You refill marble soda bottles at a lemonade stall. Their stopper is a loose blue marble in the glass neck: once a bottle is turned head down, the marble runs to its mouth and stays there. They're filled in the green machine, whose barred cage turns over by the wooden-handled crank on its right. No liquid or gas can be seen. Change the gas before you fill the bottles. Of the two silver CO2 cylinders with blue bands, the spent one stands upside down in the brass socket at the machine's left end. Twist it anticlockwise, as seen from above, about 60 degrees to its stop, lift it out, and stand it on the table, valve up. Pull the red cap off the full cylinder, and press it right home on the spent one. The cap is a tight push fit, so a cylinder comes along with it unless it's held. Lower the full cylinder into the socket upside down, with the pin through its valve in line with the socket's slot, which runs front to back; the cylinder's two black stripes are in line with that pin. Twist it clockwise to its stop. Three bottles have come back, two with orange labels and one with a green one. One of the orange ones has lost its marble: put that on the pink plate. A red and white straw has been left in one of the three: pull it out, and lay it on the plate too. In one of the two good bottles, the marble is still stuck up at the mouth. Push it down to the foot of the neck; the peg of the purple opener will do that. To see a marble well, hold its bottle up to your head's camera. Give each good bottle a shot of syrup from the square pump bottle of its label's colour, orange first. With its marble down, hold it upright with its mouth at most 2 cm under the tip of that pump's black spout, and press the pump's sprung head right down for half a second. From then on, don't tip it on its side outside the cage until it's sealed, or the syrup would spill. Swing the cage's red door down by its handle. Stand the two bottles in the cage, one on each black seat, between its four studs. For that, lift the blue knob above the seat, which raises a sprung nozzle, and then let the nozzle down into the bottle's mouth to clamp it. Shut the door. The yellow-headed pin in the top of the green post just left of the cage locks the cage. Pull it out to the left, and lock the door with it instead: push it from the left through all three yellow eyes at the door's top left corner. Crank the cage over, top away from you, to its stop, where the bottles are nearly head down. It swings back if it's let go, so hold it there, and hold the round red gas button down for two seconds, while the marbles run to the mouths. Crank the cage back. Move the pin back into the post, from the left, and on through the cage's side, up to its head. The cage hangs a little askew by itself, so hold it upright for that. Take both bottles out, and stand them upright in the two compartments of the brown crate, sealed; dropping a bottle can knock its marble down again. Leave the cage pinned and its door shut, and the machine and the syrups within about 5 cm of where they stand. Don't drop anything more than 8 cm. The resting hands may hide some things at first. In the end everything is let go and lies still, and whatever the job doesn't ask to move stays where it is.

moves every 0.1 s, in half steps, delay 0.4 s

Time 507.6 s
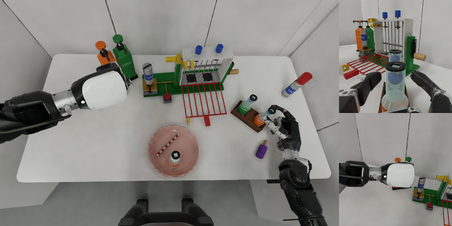C566 R599648320427500568568500573041e607635207 L465611329498557582600499502037e383572262

R521498482
R517502482
R513502486
R513502487
R513498487e489508488
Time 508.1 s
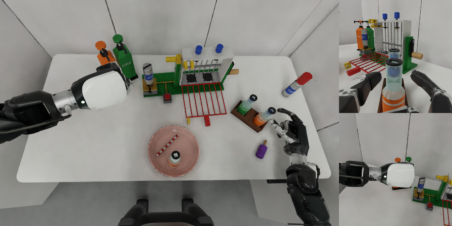C566 R604647316427500568568499573041e608634204 L465611329498557582600499502037e383572262

R515496486e485508488
R511498491
R504502495
R501502498
hold
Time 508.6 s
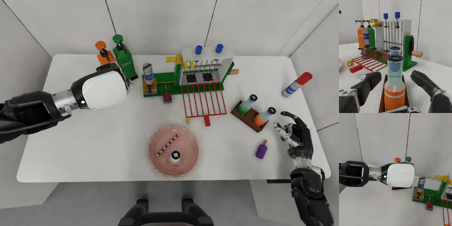C566 R607647313427500568568500573041e607634201 L465611329498557582600499502037e383572262

hold
hold
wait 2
R498504487501500485496
R498504476502502469500
R496500469504502463500
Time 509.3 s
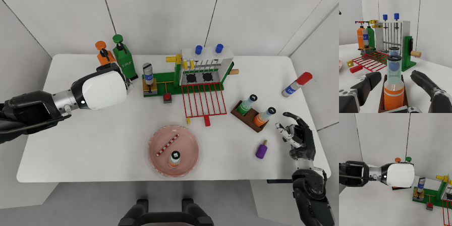C566 R608647313427500568568500573041e606634200 L465611329498557582600499502037e383572262

R491498470506500464500
R489498471506498464500e482506473
R488498473506498464500e477508473
R486496474508500465500
R482496477508498465500
R479496482508496465500
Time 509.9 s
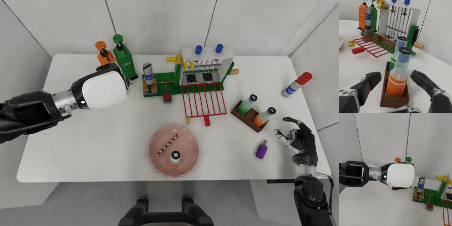C566 R607649307430520568565479573041e606633195 L465611329498557582600499502037e383572262

R475496485508494465500
R470496488510492465500
R470496490510492465500
R467498493509492467500
R465498497509490467500
